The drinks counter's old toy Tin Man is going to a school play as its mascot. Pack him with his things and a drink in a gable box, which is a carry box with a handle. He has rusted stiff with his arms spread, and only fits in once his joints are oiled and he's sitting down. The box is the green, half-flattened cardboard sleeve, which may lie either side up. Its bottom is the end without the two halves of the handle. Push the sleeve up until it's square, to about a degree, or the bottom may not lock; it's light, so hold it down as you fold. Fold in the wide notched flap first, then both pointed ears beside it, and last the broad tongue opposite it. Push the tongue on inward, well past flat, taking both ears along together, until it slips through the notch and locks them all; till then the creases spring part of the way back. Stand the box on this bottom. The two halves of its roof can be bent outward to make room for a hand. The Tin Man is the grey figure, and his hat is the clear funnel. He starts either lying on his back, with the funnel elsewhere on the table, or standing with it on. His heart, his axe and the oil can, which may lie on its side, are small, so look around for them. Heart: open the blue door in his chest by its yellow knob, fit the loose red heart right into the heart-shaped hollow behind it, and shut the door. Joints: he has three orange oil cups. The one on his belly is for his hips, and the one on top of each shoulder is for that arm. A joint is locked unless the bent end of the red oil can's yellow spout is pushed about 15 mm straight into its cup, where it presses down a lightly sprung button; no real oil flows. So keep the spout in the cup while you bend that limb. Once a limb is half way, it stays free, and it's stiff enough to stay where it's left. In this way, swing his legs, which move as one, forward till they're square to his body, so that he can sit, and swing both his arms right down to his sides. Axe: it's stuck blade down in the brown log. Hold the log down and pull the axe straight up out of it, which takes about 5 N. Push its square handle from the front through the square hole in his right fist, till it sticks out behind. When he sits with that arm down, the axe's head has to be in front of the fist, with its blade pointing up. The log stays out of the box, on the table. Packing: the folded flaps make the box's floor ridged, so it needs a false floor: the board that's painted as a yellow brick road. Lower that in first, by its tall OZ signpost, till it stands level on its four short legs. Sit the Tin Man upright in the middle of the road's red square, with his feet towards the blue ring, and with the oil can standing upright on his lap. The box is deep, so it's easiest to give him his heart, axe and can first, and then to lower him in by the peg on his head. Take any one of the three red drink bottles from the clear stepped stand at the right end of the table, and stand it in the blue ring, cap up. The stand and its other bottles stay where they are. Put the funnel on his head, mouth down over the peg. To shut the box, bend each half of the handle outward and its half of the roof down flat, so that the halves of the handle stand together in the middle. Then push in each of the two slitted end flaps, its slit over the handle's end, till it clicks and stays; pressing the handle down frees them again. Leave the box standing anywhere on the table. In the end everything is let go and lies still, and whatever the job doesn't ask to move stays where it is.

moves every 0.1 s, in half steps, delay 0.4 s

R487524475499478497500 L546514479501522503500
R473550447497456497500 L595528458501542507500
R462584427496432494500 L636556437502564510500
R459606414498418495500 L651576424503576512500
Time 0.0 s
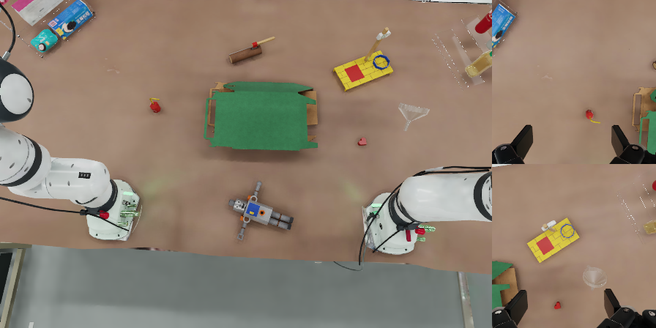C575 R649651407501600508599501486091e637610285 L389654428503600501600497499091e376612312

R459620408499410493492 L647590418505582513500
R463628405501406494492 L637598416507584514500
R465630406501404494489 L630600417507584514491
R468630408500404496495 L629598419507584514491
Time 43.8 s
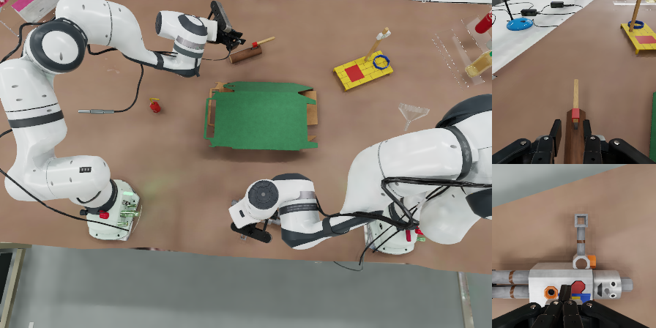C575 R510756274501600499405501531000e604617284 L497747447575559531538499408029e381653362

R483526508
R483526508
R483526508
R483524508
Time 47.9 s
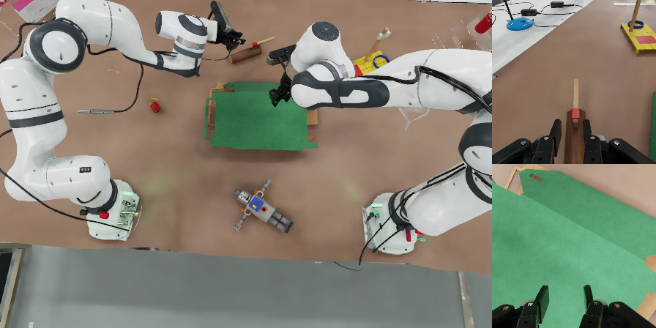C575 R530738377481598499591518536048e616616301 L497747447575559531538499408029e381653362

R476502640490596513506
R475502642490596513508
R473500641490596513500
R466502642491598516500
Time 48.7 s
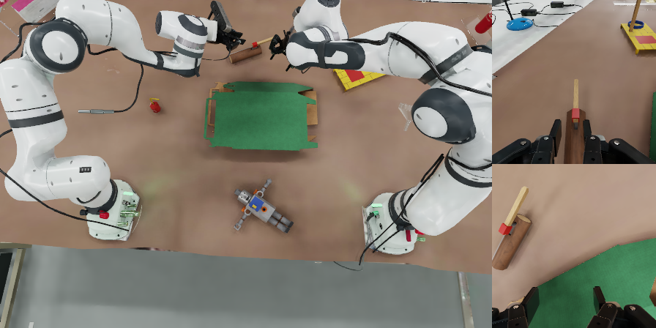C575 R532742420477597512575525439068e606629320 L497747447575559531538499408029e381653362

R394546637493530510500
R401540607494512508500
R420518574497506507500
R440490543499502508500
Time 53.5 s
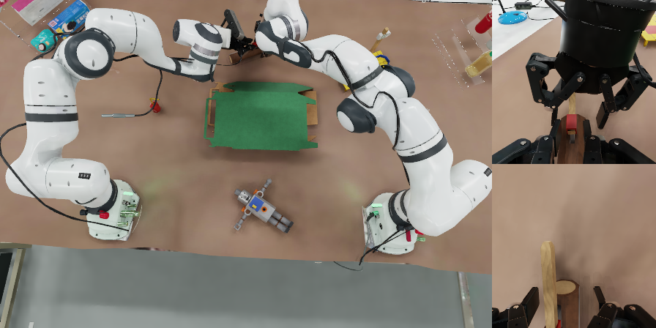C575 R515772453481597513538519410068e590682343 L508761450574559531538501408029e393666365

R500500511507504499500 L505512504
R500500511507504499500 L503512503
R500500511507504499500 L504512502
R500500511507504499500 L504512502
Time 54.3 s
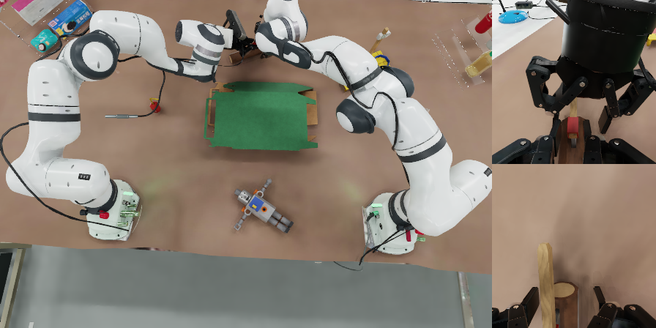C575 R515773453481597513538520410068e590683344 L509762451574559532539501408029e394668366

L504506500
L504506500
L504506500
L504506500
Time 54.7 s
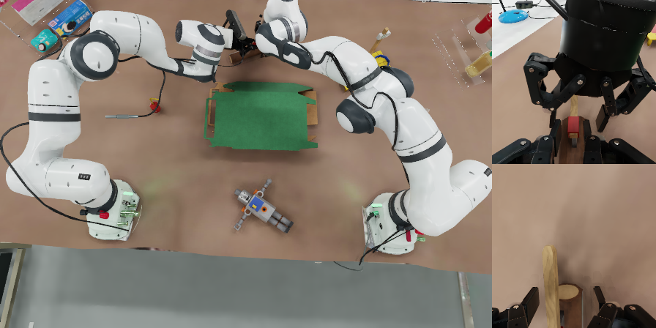C575 R515773454482597515538521410068e590683344 L509762452574559532539501408029e394668366

L503504499
hold
hold
hold
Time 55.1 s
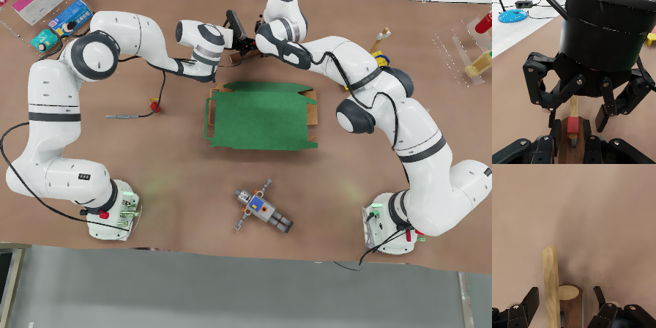C575 R515773454482597515538521410068e590683344 L510763452574559531539500408029e394668366

hold
R500500500500500500460 L502500501
R500500500500500500460 L503502499
R500508500500500500460 L503504499500502500470
R500518500500500500460 L502504501500502500470
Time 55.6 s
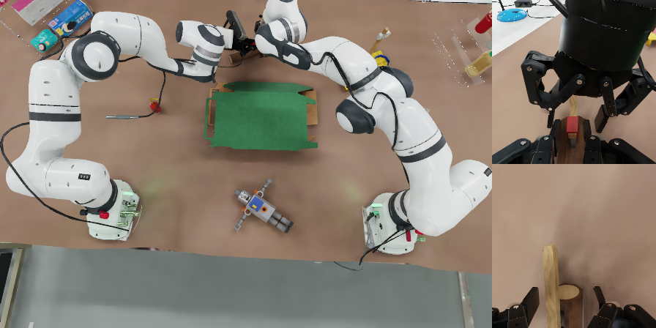C575 R515773454482597516538521410068e589683343 L510763452575559531539500408029e394669366

R500516500500500500460 L502502501500500500473
R500516500500500500460 L499502502500500500483
R500516500500500500460 L500496500500500500487
R500516500500500500460 L500490500502500501487
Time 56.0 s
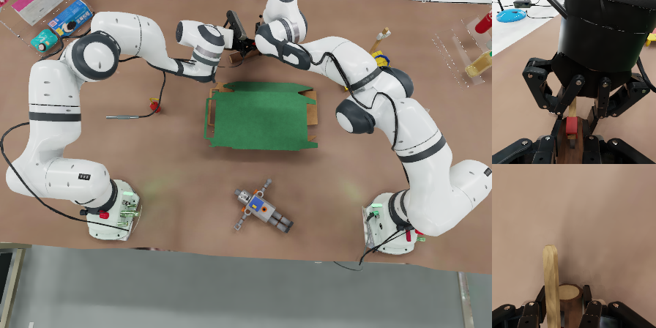C575 R515773454482597516538521410042e589683343 L510763451575559530538499407017e394669366

R500516500 L500484500502500501487
R500516500 L500478500
R500516500 L501472498
R501516498 L502466496
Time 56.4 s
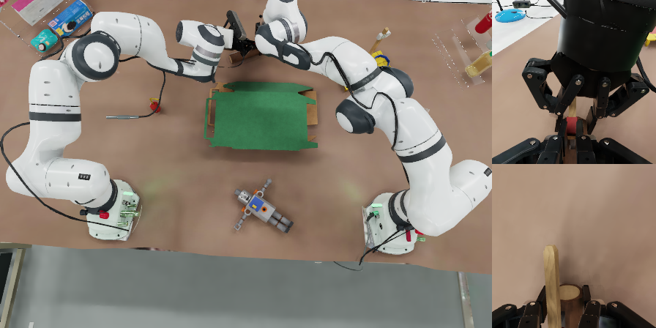C575 R515773454482597516538522410042e589683343 L510763451575559530538499407013e395669366

R501516498 L502462496
R501516498 L502458495
R501516498 L502456490
R502516496 L500456489
R502516496 L501464487
R500516496 L499472487
R502516496 L495480487
R500516496 L494484489
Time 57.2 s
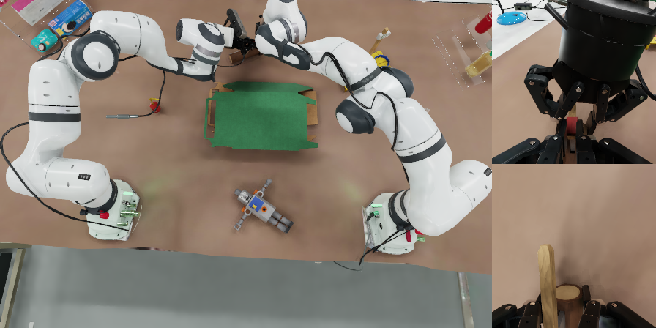C575 R515773455482597516537522410042e589683343 L511760452575558531538500408013e395668366

R500516496 L494484489
R500516496 L494484489
R500516496 L494484489
R500516496 L494484489
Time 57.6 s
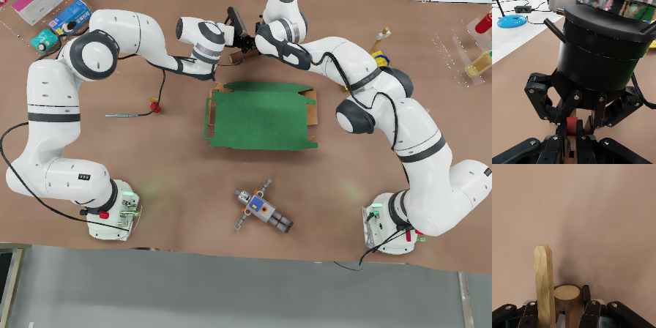C575 R515773455482597516537522410042e589683343 L511758452575558531538500407013e395666365

R500516496 L493486490
R500516496 L492490492
R502516496 L493494495
R503516497 L495494496
R503516497 L497494497
R503516497 L497494497
R503510497 L497494497
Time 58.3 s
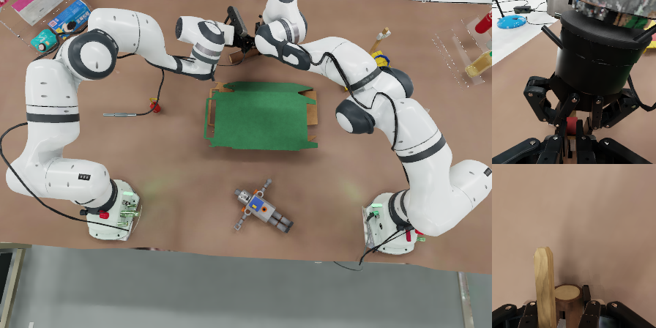C575 R515773455482597516537522410042e589683343 L511757451575559531538500407013e395665365

R503502497 L497494497
R503502497498500499522 L496494498
R503502497498500499522 L498494499
R503502497498500499522 L498494499
R503504497498500499515 L498496499
R503504497498500499505 L498496499
R503502497 L498496499
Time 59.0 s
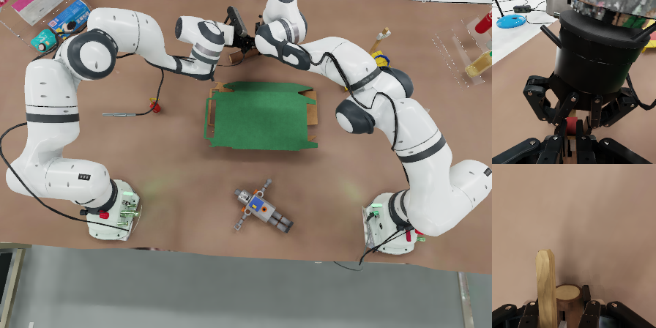C575 R515773455482597516537522410049e589683343 L511757450575559531538500407013e395664365

R503502497 L498496499
R503502497 L498496499
R503502497 L498496499
R503502497 L498496499
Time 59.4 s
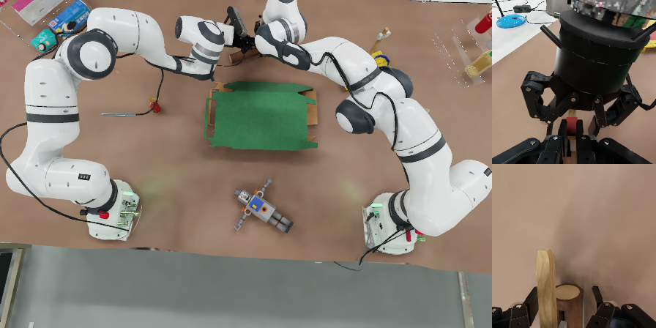C575 R514773454482597516538522410064e589683343 L511757450575559530538500407013e394664365

R505502498 L500496500
R505502498 L500496500
R518474504 L480498491
R533446510 L459500484
R546420514 L441502476
R555398513 L429508473
R560386509 L445514476
R559384500495496498500 L468516484
R546414490493496497500 L474484449505514504490
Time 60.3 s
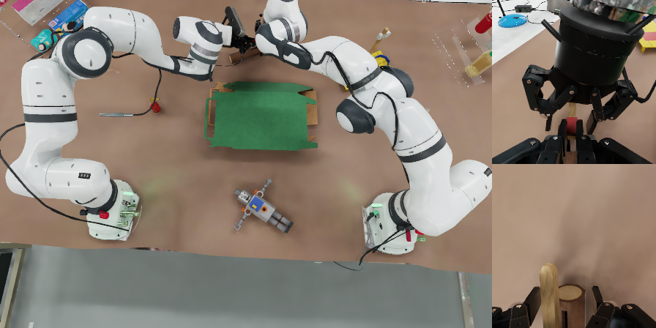C575 R516770457482597518536523410064e590681344 L507756449575559531539500408013e390663365

R532446481493494495500 L470452415509528508490
R519474478495494496500 L488440368516550514490
R512488477495494496500 L502442335518566519490
R509492480495494496500 L519458316523578523490
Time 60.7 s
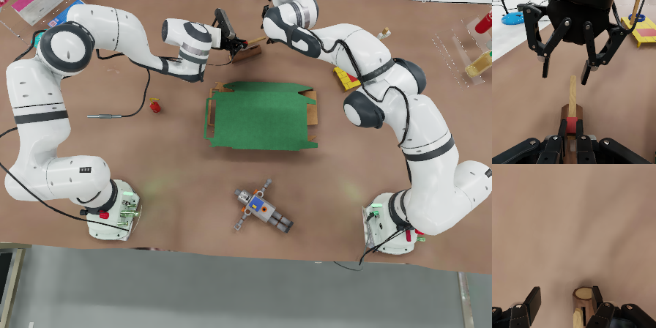C575 R523755461481596519534524409064e593674344 L500756445575559530537499407013e381659365

R507486484497494497500 L527472309523582527490
R506484485497494497500 L532478313524582530490
R508482486497494497500 L535478319526580531490
R508482486497494497500 L540474323526578531490
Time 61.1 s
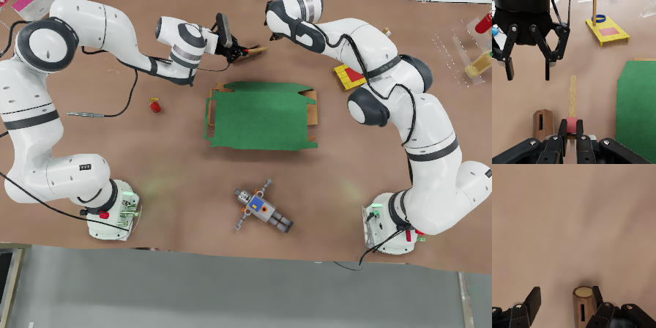C575 R525754460482597517534523409064e594670344 L502746424578561513510508401013e378647358

R508482486497494497500 L543470327528576532490
R506482485497494497500 L544470329529576533490
R506482485497494497500 L545468332532576531490
R508484486 L544468334534574532490
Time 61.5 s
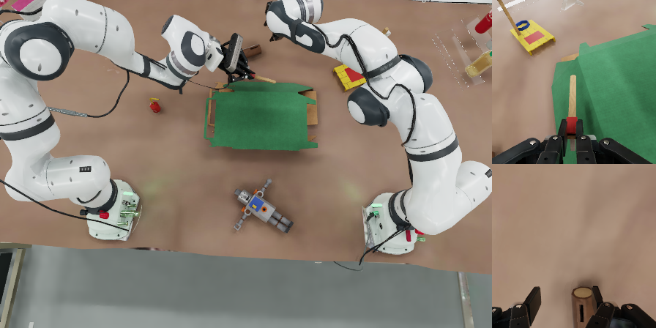C575 R525754460482597517535523409064e594670344 L508743395570571488467518407013e385634347

R507486488 L543468336537574531490
R507488488 L533470335539572530490
R507488488 L524470336542572529490
R507488488 L499472338544570528490
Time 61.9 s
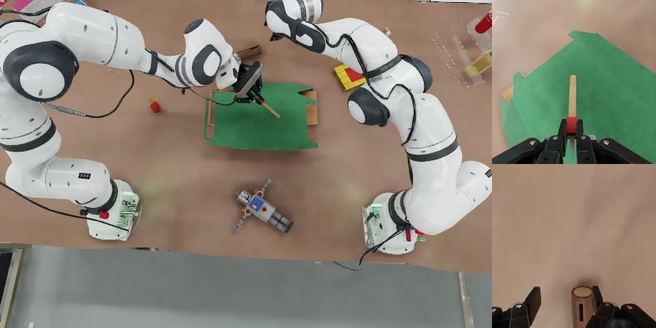C575 R524754460482597517535523409064e594670344 L515740366550583475431520431013e394625334

R507488488 L478474340547568527490
R507488488 L457476344553566523490
R507488488 L446476343557566520490
R507488488 L438474342561564516490
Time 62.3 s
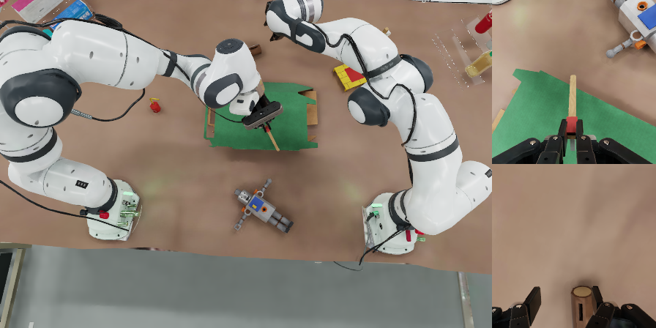C575 R525754460482597517535522409064e594670344 L519736338526594477408517465013e399620320

R507488490 L436474341565564511490
R506490492 L436472341568562504490
R502496495 L439470340569560497490
L443468340570560489490
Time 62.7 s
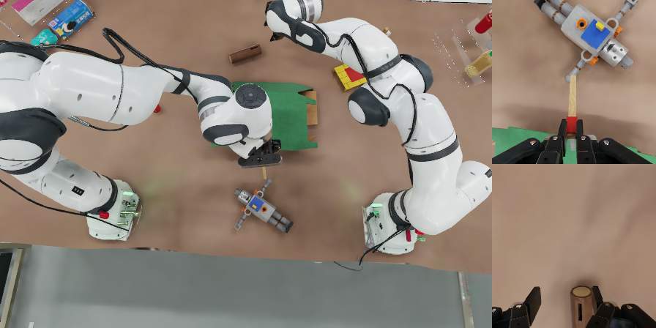C575 R525753459482597516536522409064e594669344 L511735312510599496400510500013e398615303

L448468340569560482490
L456500352561554476490
L464532362551550474490
L487530405530536481490
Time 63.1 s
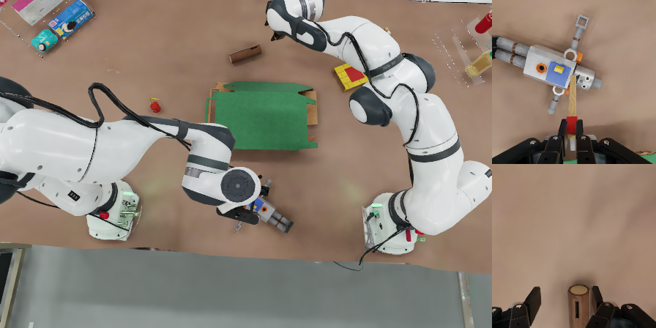C575 R525752458483597516537521410064e594668343 L500734286510596526405502531013e390612284

L510518437512524488490
L531498459498516495490
L540488463491512496490
L538486458488512497490
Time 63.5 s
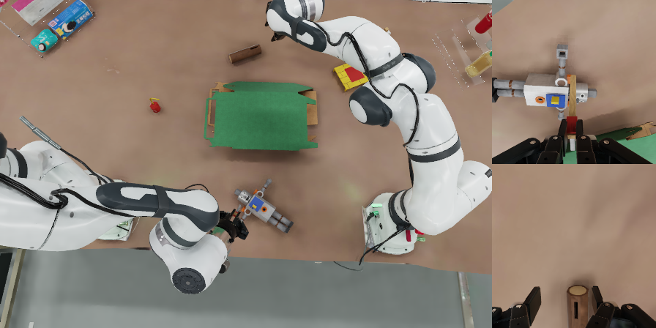C575 R526752458483597516537521410064e594667343 L489738268528582551414497551013e382612269

L535486450488514497490
L532486446490514498490
L531486448490514498490
L531486448490514498490
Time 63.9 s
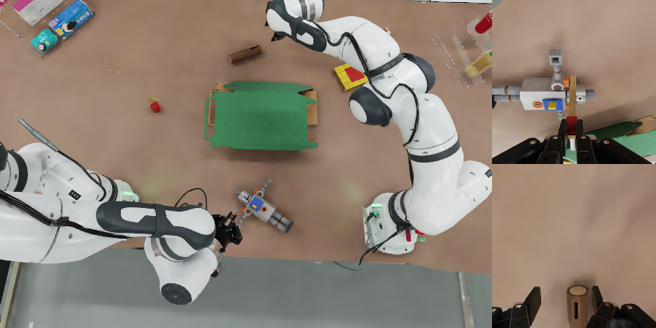C575 R526752458483597516537521410064e594667343 L489739269529579553414497552013e382613267

L531486448490514498490
L531486448490514498490
L531486448490514498490
L524486454491510500490
L517490466493506501490
L509496480495504502490
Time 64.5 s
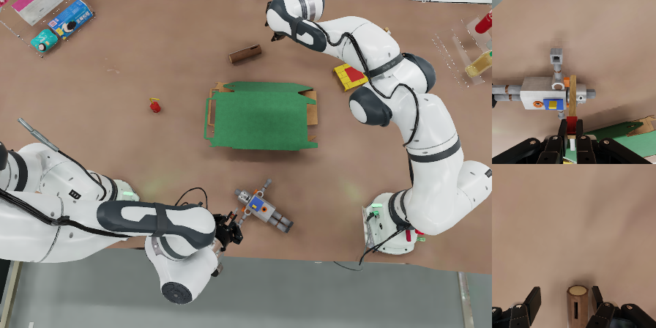C575 R526752458483597516537521410064e594667343 L490739269530580552415498553013e382613267

L502498490
L501498494
L502498495
L502496496
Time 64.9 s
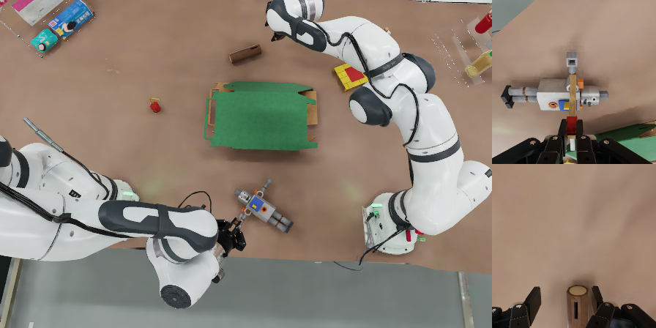C575 R526752458483597516537521410064e594667343 L493738264533581548417501556013e383613269

L502496496
L502504495
L502510495
L504516495498502504490
L503518497
L506512496
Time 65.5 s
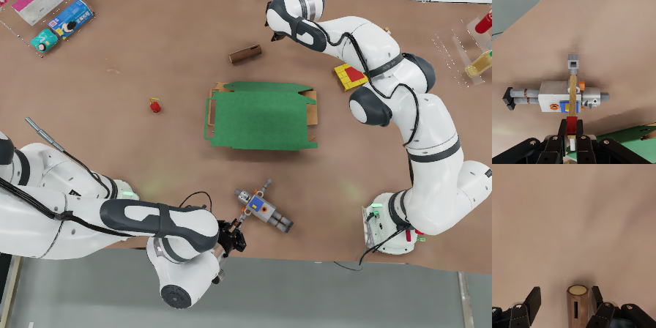C575 R525752458483597515537521410064e594667343 L493738263533581548417501556013e384613269

L504512495495500502490
L505514493
L505512493
L502508495
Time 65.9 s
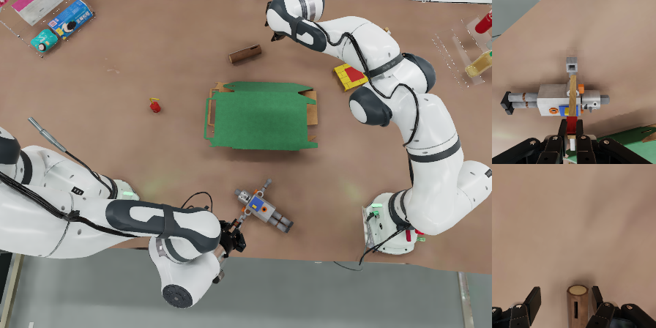C575 R525752458483597515537521410064e594667343 L492741263532582548418499557013e386613270

L502502496
hold
hold
hold
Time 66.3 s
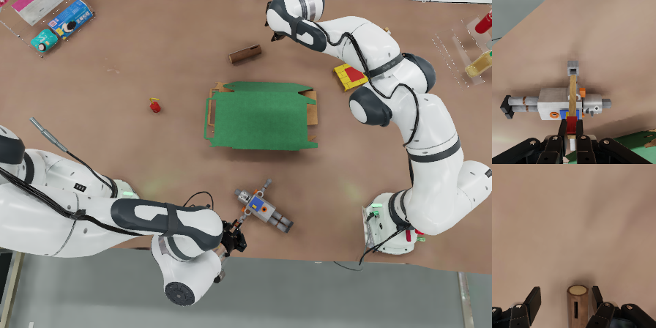C575 R525752458483597515537521410064e594667343 L493743263532583546418500557013e387613270

hold
hold
hold
hold
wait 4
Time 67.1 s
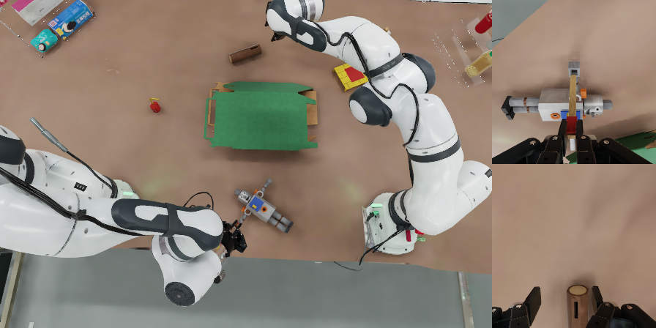C575 R525752458483597515537521410064e594667343 L493743262532583546418500557013e387613269

L501506503
L502510501
L501516503
L501518503
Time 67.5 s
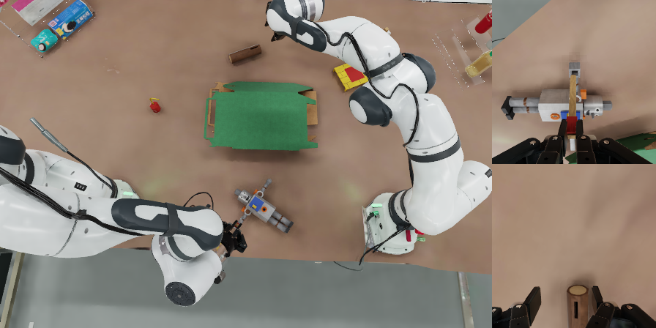C575 R525752458483597515537521410064e594667343 L493743262532583546417500557013e388613269

L500518504
L498520504
L498524505
L496530505
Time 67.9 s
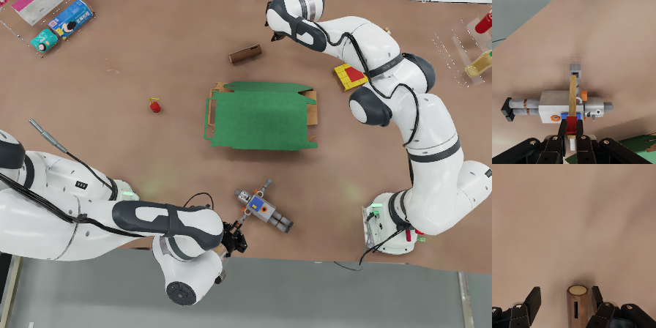C575 R525752458483597515537521410064e594667343 L493744262532583546418500557013e388614267

L496532505
L497530503
L497526503
L497524501
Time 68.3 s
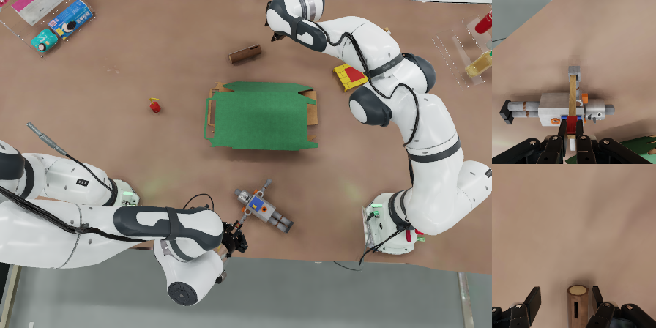C575 R525752458483597515537521410064e594667343 L493747262532583546417500556013e388616262

L497524501
L497524501
L497518503
L497512503
